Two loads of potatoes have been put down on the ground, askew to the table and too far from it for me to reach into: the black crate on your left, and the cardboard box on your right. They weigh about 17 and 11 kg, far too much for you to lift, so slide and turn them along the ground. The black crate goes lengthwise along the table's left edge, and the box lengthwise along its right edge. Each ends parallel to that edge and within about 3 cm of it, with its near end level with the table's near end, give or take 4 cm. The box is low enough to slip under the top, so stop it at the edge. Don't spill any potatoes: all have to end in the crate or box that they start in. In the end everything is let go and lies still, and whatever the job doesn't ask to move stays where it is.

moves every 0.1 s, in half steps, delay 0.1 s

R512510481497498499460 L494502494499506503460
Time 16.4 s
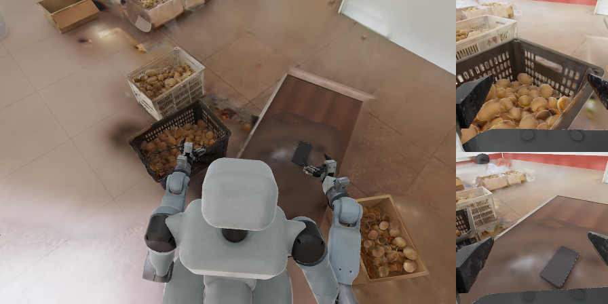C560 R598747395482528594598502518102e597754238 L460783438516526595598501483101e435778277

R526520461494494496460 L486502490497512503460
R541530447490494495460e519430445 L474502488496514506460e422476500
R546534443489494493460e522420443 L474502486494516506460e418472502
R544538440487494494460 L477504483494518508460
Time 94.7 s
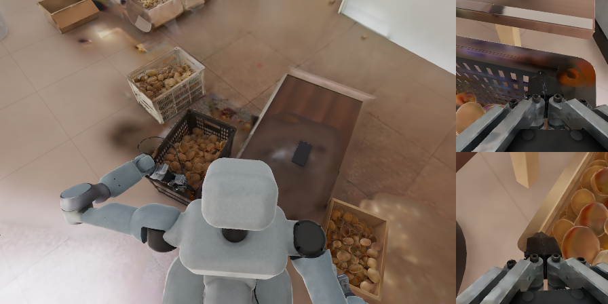C560 R613835287489581557598500519000e583700206 L462812373576562481476500403000e372715321

hold
hold
hold
hold
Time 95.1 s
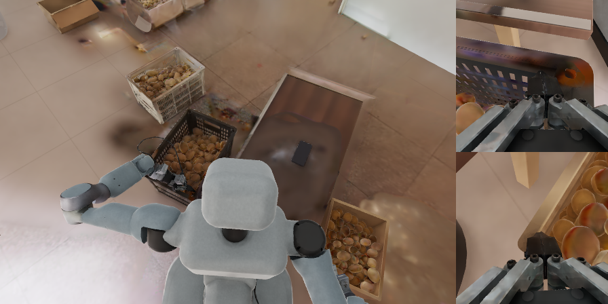C560 R613835287489581557598500520000e583700206 L462812372576562480475500403000e372715321

R503506497 L500508506
R506512494 L498516513
R484508503502498506500 L516506498501502497500
R464502511503496508500 L535492479500506494500
R450498514501494510500 L546484473499508492500
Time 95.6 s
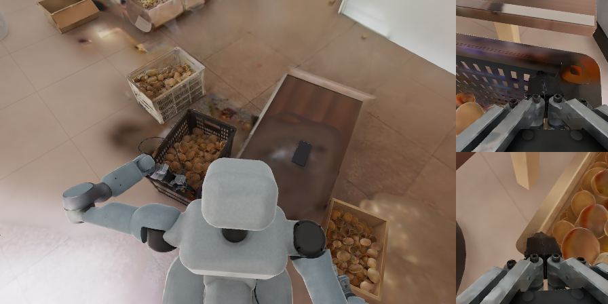C560 R613835287488580559598500520000e584701207 L462814373576562480475500403000e373716322

R436496518504492511500 L556480467496510489500
R435496519504492511500 L559480468496510489500
R435496519504492511500 L561478468497508486500
R433496520504492511500 L563478467497508486500
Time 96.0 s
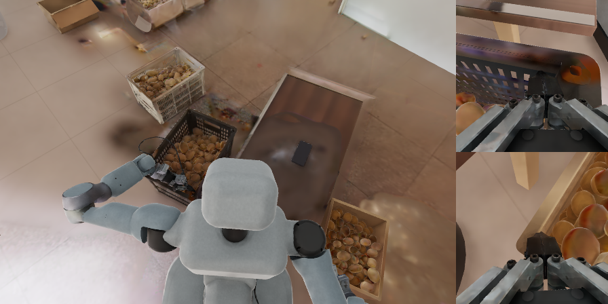C560 R613835287488580559598500520000e584701207 L462814373576562480474500403000e373716322

R433496520505492513500 L563478467497508486500
R431496520505492513500 L565478466497508486500
R430494523505492513500 L566478466497508486500
R430494523505494513500 L566478466497508486500
R428496524505494513500 L568478465497508486500
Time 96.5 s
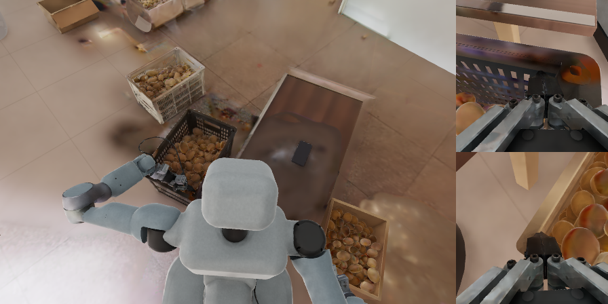C560 R613835287489580559598500519000e583701206 L462814373576562480475500403000e373716322

R428496524505492513500e509496501 L571478466497508486500
R428496524505492513500e510496503 L573478466497508486500
R426496524503492514500 L573478466497508486500
R424494525505492513500 L575478465497508486500
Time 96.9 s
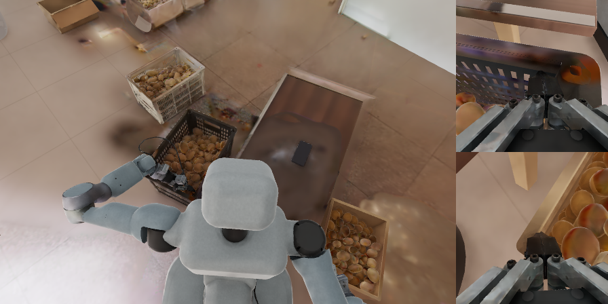C560 R613835287490580559598499518000e584700207 L462814373576562480475500403000e373716322

R425494527505492513500 L576478464497508486500
R425494527505492513500 L576478464497508486500
R425494527505490513500 L578478464497508486500
R425494527505492513500 L578478464497508486500
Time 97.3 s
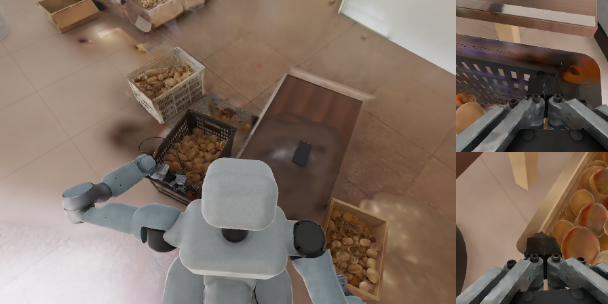C560 R612835288490581558599500517000e583700206 L463814373576562480475500403000e373716322

R425494527505492513500 L576478464497510486500
R423494527505492513500 L572478464498510488500
R500500500500500500500 L500500500500500500500
R500500500 L500500500
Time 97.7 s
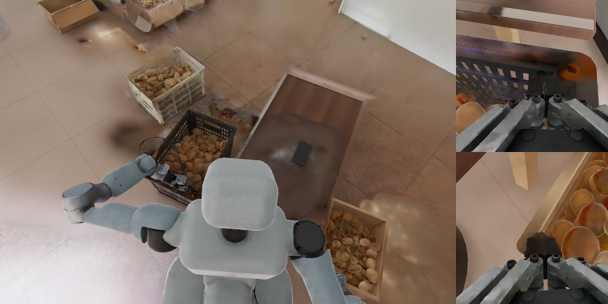C560 R612835288491581558599499516000e583700206 L463813373576562480475500403000e373716322

R499500498 L508498497
hold
hold
hold
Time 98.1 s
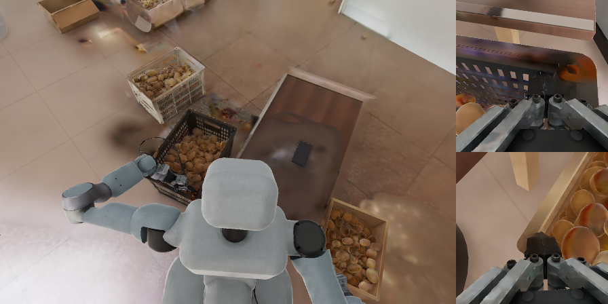C560 R611835288490580559599500517000e583700206 L463813373576561480474500403000e373716322

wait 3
R482498509499496504500 L518494490499502498500
R464496517500492506500 L534488477499504496500
R450492522503492509500 L543486472497506492500
R437488527507490513500 L554480466496510489500
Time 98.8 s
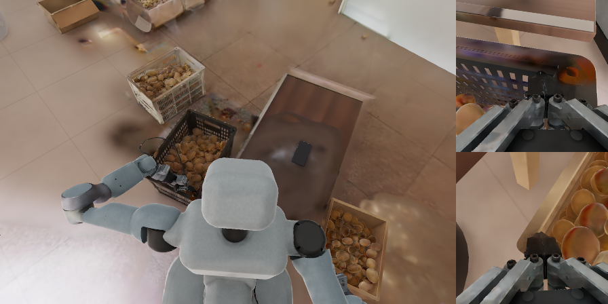C560 R611835288490581558598500518000e584700206 L464813372576562481475500403000e372715321

R436488529507492513500 L556480467496510489500
R436488529507492513500 L556480467496510489500
R434488530507492513500 L558480467496510489500
R434488530507492513500 L561480468498510488500
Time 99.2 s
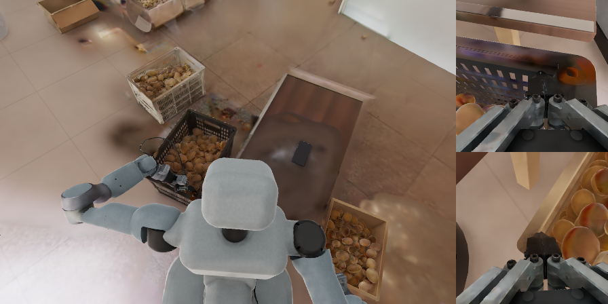C560 R611835288490581558598500518000e584699206 L464813372576562481475500403000e372715321

R434488530507492513500 L561480468497510486500
R432488530507492513500 L563480467497508486500
R434488530507492513500 L565478466497508486500
R435488532506494511500 L566478466497510486500
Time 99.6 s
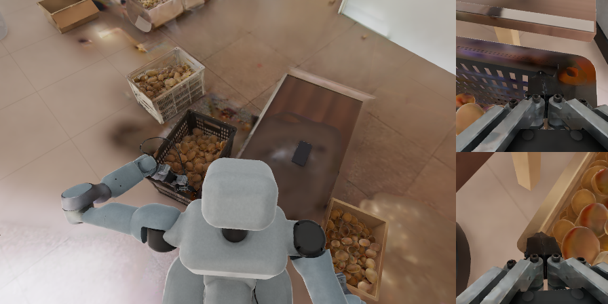C560 R610835288489581558598501517000e583699206 L464813372576563481475500403000e372715321

R439488530506494511500 L566480466497510486500
R439488530507492513500e510498503 L568478465497508486500
R437488531507492513500e511498502 L570478464497508486500
R437488531507492513500 L570478464497508486500
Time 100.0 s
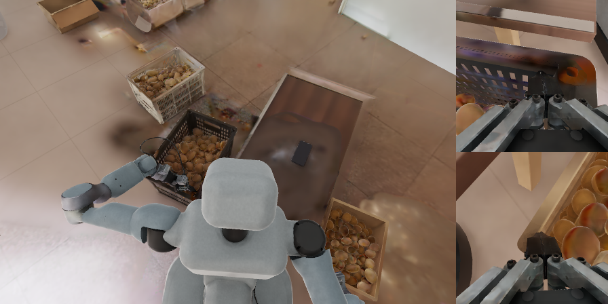C560 R610835289490581557599501516000e583699206 L464813372576562481475500403000e372715321

R437488531508492512500 L570478464496510489500
R435488532508492512500 L570478464496510489500
R435488534508494512500 L566480466497510486500
R434488534507494513500 L568480465497510486500
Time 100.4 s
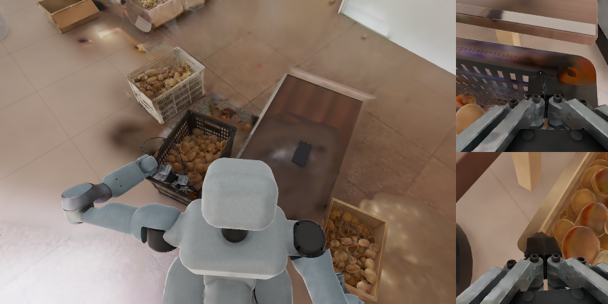C560 R609835289491581558599500516000e583699206 L465813372576563481475500403000e372715321

R434488534507492513500 L570478464497510486500
R434488534507492513500 L570478464497510486500
R434488534508492512500 L572478464497510486500
R434488534508492512500 L575478465497508486500
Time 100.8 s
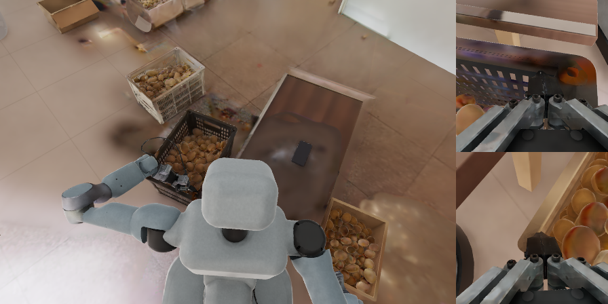C560 R609835289491581558599501515000e583699206 L466813372576563481475500403000e372716322

R435488534508492510500e510498503 L575478465497508486500
R435488534506492511500e510498503 L576478464497510486500
R434488534507492513500 L576478464497510486500
R434488536507492513500 L578478464497508486500
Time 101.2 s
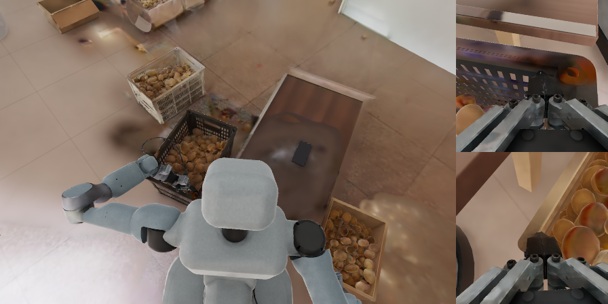C560 R608835289492581558599500514000e583698206 L466813372576562481475500403000e373716322

R434488536508494512500 L578478464497508486500
R432488537509494514500 L578478464497508486500
R432488537509492514500 L576478464498510488500
R500500500500500500500 L500500500500500500500
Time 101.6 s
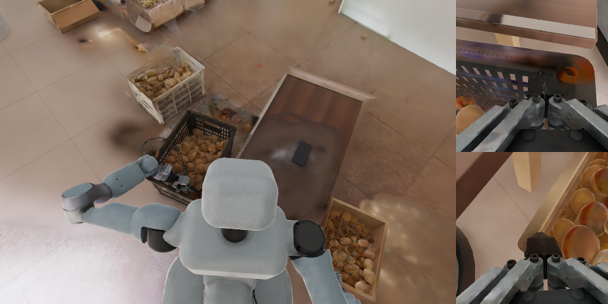C560 R608835290492581558599500513000e583698206 L467812372576562481475500403000e373716322

L500500500
R500500500 L521496495
hold
hold
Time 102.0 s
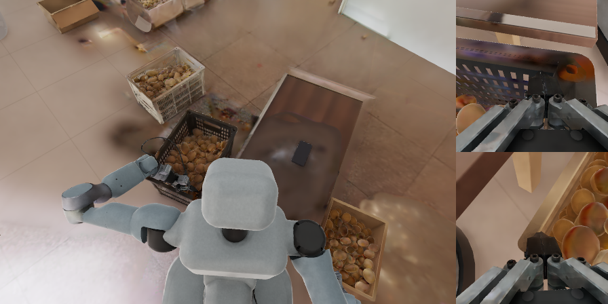C560 R608835289492581558599500514000e583698206 L466812372576562481475501403000e372716322

hold
hold
R482496510501496504500 L521494486499502496500
R464492519503494508500 L539486471496506495500
R452488526506492511500 L546484469497508492500
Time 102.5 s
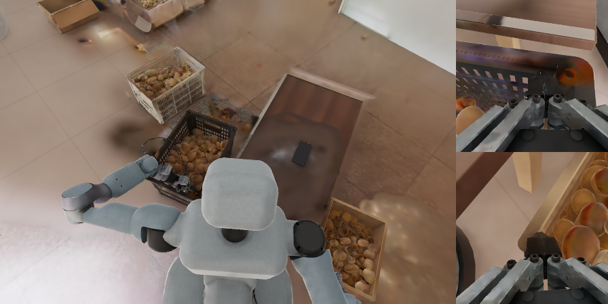C560 R608835289492581558599500514000e583698206 L467812372576562481475500403000e372716322

R439486530508490512500 L558478465498510488500
R437484531508490512500 L559476464497510486500
R437484531508492512500 L562476465497510486500
R437484531508492512500 L564476465497510486500
R435484534508492512500 L564476465497510486500
R435486534507492513500 L566476464497510486500
R435486534507492513500 L568476463497510486500
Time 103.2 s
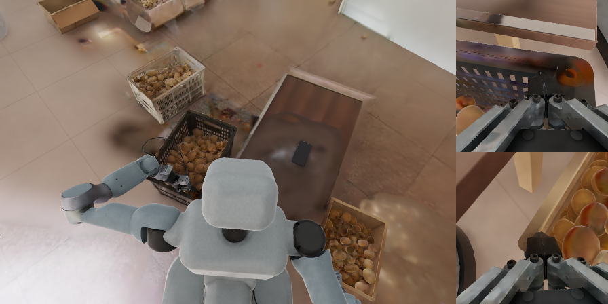C560 R607834290492581558599500514000e583698206 L467812372576562481475500403000e372715321

R435484534508492512500 L568476465497510486500
R437486533508492512500 L570476464497510486500
R439486532508492512500 L572476464497510486500
R439486532508492512500 L572476464497510486500
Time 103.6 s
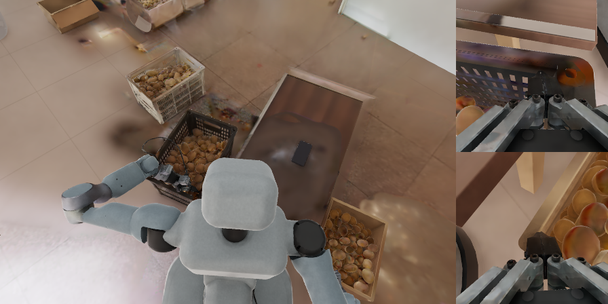C560 R606834290491581558599501514000e583698206 L467812371576562480475500403000e372716322

R439486532508494512500 L574476463497508486500
R439486532508494512500e510498503 L574476463497508486500
R438486535508492512500e511498502 L576476462497510486500
R437486533507492513500 L574476463497510486500
R500500500500500500500 L500500500500500500500
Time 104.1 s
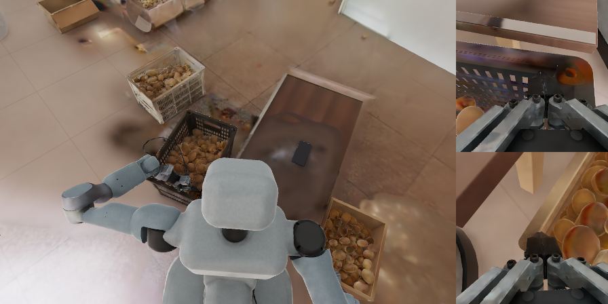C560 R606834290492581558599500513000e583697206 L468812371576562481475500403000e373716322

L500500500500500500500
R501500497 L529492486500506494500
R500500500 L519494489501504496500
hold
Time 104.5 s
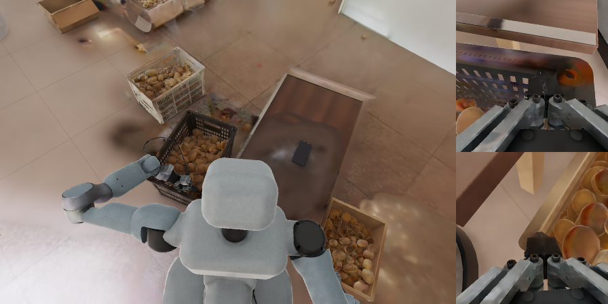C560 R606834290492580559599501513000e583697206 L468812371576562480475500403000e373716322

hold
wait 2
R504508501498500501500 L498510505
R508516499496500499500 L496520514
R486508509499498503500 L516510498499502496500
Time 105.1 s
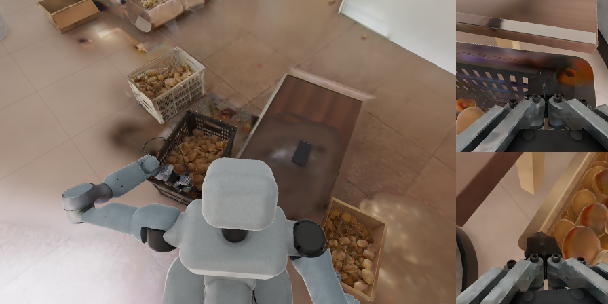C560 R606835290491580559599501514000e583698206 L468813372576561480475500403000e373716322

R463500515502498506500 L536492477497504492500
R450494520503496508500 L547482471497506491500
R439492526506492511500 L559474464498510488500
R437490527507492513500 L561474463497510486500
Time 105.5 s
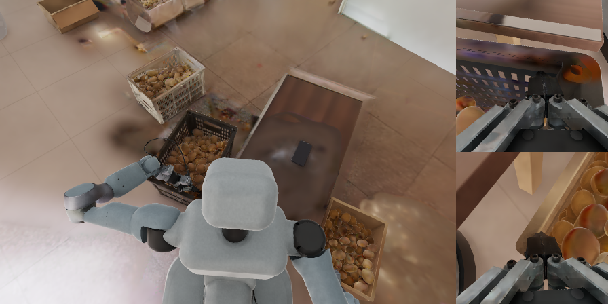C560 R607835291493581558599500513000e583698206 L469814372577561481475500403000e373717323

R435490525507492513500 L564474465497510486500
R435490525507492513500 L564474465497510486500
R435490527507492513500 L566474464497510486500
R435490527507492513500 L566474464497510486500
R435490527507494513500 L568474463497510486500
R435490527507494513500 L569474463497510486500
R433490528505492513500 L569474463497510486500
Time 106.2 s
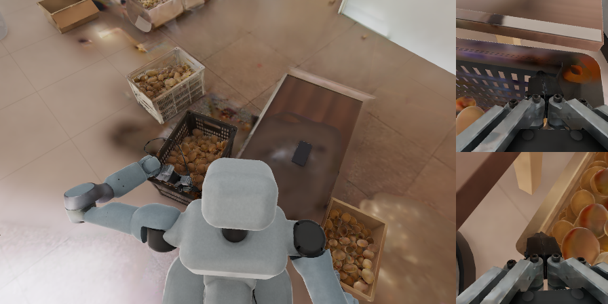C560 R607835291493581559599500512000e583698206 L469814372576562481475500403000e373717323

R433490528505492513500 L572474464497510486500
R433490528507492513500 L574474463497510486500
R433492528507492513500 L574474463497510486500
R432490530507492513500 L576472462497508486500
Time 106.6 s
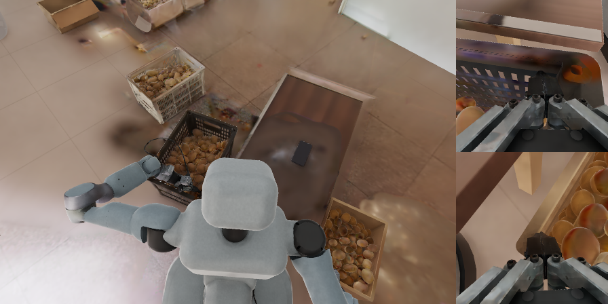C560 R606835291493581559599500512000e583698206 L469814372576562481475500403000e373717323

R432490530507492513500e510500503 L578472462497508486500
R432490530507492513500e510500503 L578472462497508486500
R432490529507492513500 L576474462497508486500
R500500500500500500500 L500500500500500500500
L500500500
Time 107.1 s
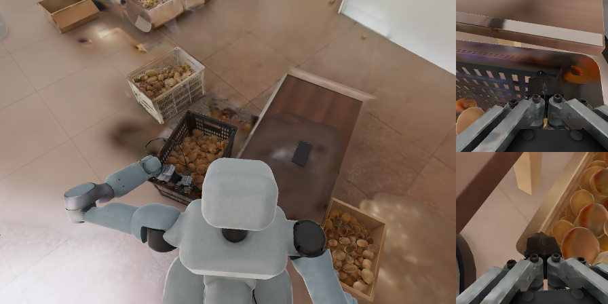C560 R606835291494581559599499511000e584698206 L469813372576562481476500403000e373717323

R499500498 L523496494
hold
hold
hold
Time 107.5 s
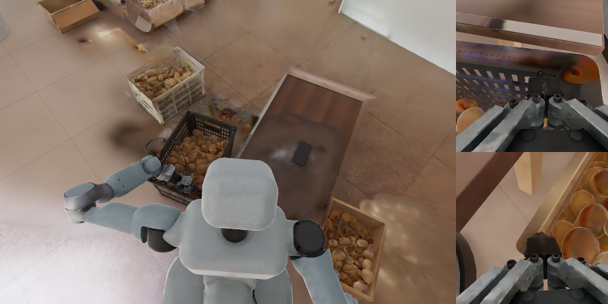C560 R606835291493580559599499512000e584698206 L470813372577561481475501403000e373717322

hold
R482496509499496504500 L516492486498504494500
R466492518501494508500 L531486474497508492500
R454488525504492511500 L544480469497508491500
R440484530507490513500 L557472463495510487500
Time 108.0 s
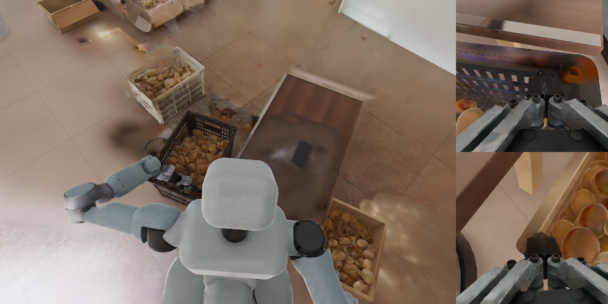C560 R606835291493581558599500512000e584698207 L470813372577561481475501403000e373717322

R439484530508492512500 L559472462497510486500
R439484532508492512500 L561472463497510486500
R439484532508492512500 L561472463497510486500
R439484532507492513500 L563472463497510486500
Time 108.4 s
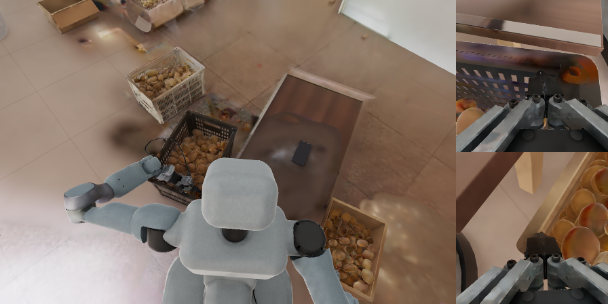C560 R606835291493581558599500512000e584697207 L470813372577561481475501403000e373717322

R437484533507492513500 L563470463497510486500
R437484533508492512500 L565470462497510486500
R437486533508492512500 L567470461497510486500
R438484535508492512500 L567470461497510486500
R438484535508492512500 L569470461497510486500
R438484535508492512500 L571470462497508486500
R438484535508492512500 L571470462497508486500
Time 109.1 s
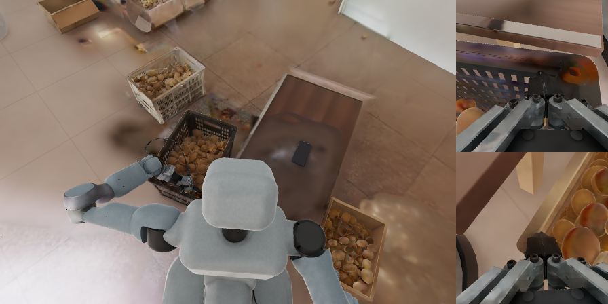C560 R606835291493581558599500512000e584697207 L471813372577561481476500403000e373717322

R438486535508492512500 L573470461497508484500
R436486535508494512500 L569472461497508486500
R436484535508494512500 L568472463497508486500
R436484535507492513500 L568474463497508486500
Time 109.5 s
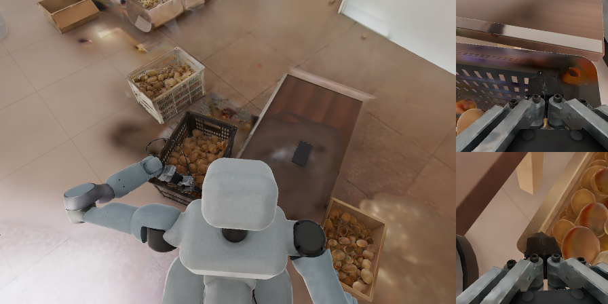C560 R606835291494581558599500511000e584697206 L471812371577560481476500403000e373717322

R500500500500500500500 L500500500500500500500
L500500500
R501498497 L512498498
L504500501
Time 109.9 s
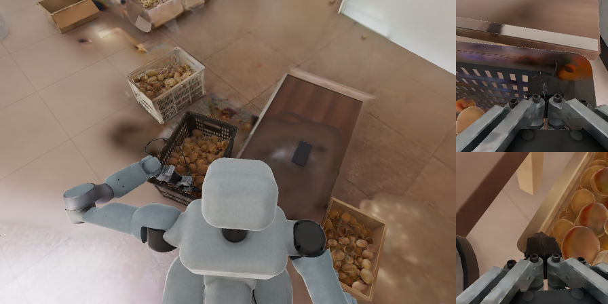C560 R605835291494581558599500511000e583697206 L471812371578560480475500403000e373717322

hold
hold
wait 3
L499510509501498502500
L500522517502498506500
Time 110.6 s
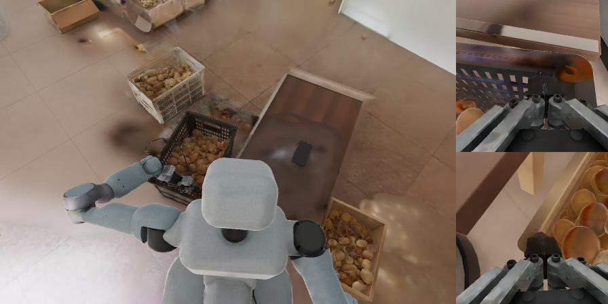C560 R605835291493581559599501511000e583697206 L471812371577560481476500403000e373717322

L521508499500502500500
L543486476499506492500
L548478473499506490500
L558470467497508486500
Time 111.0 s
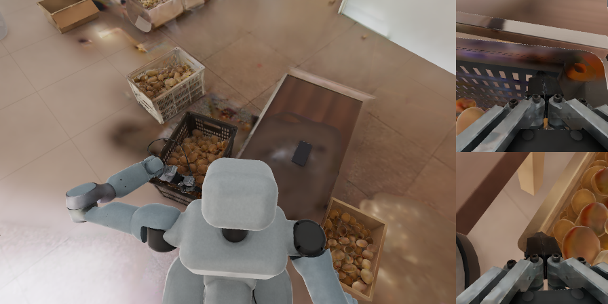C560 R605835291493581559599501511000e583697206 L472814372576562481476500403000e374718323

L560470466497508486500
L563468467497508486500
L565468466497508486500
L565468466499508485500
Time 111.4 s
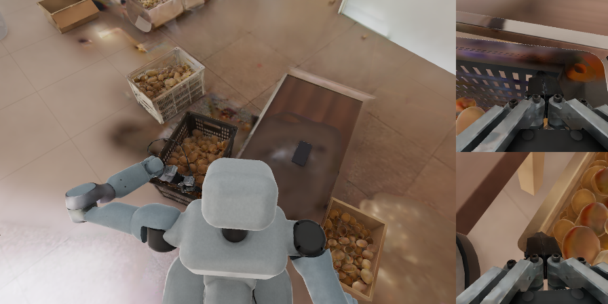C560 R605835291493581559599501511000e583697206 L473814372576562482477500403000e374718323

L566468466498508484500
L568468465497508484500
L568468465497508484500
L571468466497508484500
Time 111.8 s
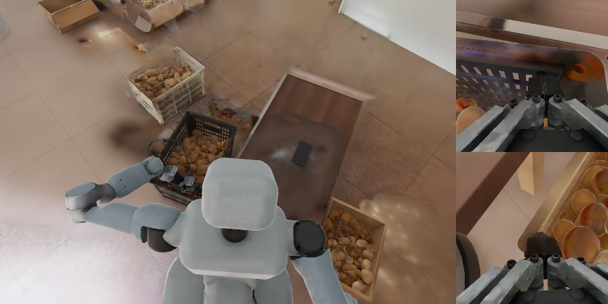C560 R605835291493581559599501511000e583697206 L473814372576562482477500403000e374718323

L571468466497508484500
L573468466498506484500
L556474474498506488500
L539482480499506492500
L527486486499504492500
L519488489500504494500
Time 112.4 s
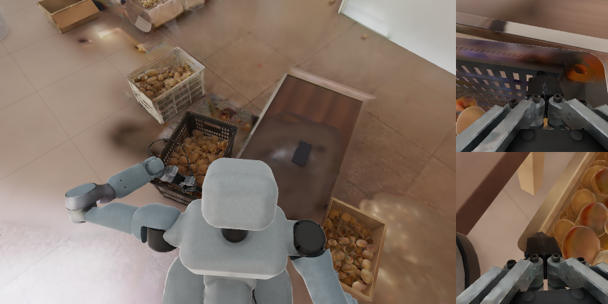C560 R605835291493581559599501511000e583697206 L474814372576562483478500402000e374718323

L514490493500504494500
L511492494499504496500
L505494496
L502496499499502498500
